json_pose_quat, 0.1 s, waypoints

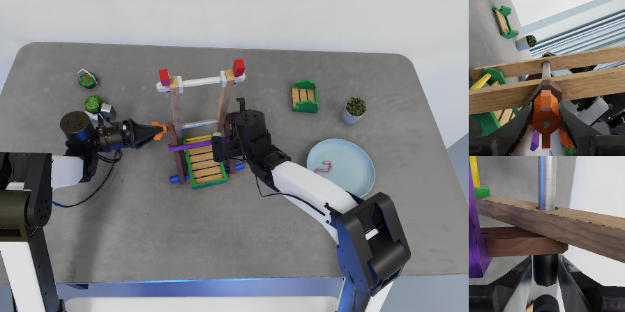R 500 -62 137, 84 21 -50, 49 12 86, 21. L 453 133 135, 24 -97 -1, -30 -8 95, 21. Camera 3 -1 842, 48 -7 -88, -1 -100 8
{"right": {"position": [0.500, -0.062, 0.137], "rotation": [0.307, 0.534, 0.683, 0.394], "gripper": 0.021}, "left": {"position": [0.453, 0.133, 0.135], "rotation": [0.676, 0.709, -0.025, 0.196], "gripper": 0.021}}

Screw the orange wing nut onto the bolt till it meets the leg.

{"right": {"position": [0.499, -0.062, 0.137], "rotation": [0.307, 0.532, 0.684, 0.394], "gripper": 0.000}, "left": {"position": [0.455, 0.131, 0.135], "rotation": [0.515, 0.623, -0.340, 0.481], "gripper": 0.000}}
